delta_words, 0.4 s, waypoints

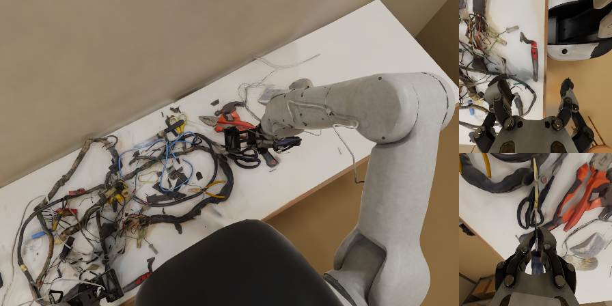R 79 924 315, -26 97 -2, -9 -1 100, 4. L -313 901 -117, 37 91 21, 49 0 -87, 99. Camera 1006, 0 95 30, 100 0 0

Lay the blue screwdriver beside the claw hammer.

R right 95 down 5 near 50 ccw 16 close 4 L tipaway 0 open 1
